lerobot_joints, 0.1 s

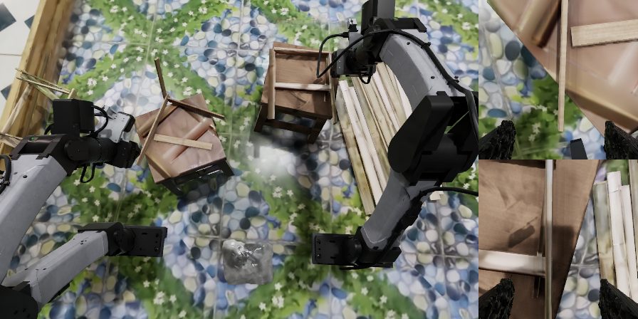R joints 2 129 107 -51 0 -1, 509 -295 360, 29 1 -96, 5 -100 0, 60. L joints 4 71 41 -44 6 19, 245 311 372, 28 -8 -96, -28 -96 0, 61. Camera 81 -16 1005, 22 3 -97, 4 -100 -2
{"right_j1.pos": 1.7, "right_j2.pos": 129.2, "right_j3.pos": 107.4, "right_j4.pos": -50.6, "right_j5.pos": -0.5, "right_j6.pos": -1.5, "right_grip.pos": 64, "left_j1.pos": 4.4, "left_j2.pos": 71.2, "left_j3.pos": 41.4, "left_j4.pos": -43.9, "left_j5.pos": 5.6, "left_j6.pos": 18.8, "left_grip.pos": 64}

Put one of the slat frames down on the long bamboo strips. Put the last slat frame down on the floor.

{"right_j1.pos": 2.1, "right_j2.pos": 131.4, "right_j3.pos": 108.8, "right_j4.pos": -48.2, "right_j5.pos": 0.3, "right_j6.pos": -0.8, "right_grip.pos": 64, "left_j1.pos": 3.7, "left_j2.pos": 72.6, "left_j3.pos": 40.0, "left_j4.pos": -40.7, "left_j5.pos": 6.0, "left_j6.pos": 18.5, "left_grip.pos": 64}
